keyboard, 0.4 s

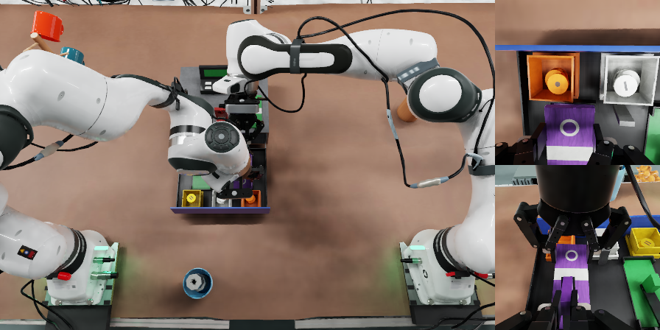R -21 907 401, 0 72 -70, -100 1 1, 13. L -24 949 315, 9 99 6, -100 9 -1, 54. Camera 1033, -1 93 36, 100 1 0

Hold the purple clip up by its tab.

R> x13 L> d1 f10 w1 x40
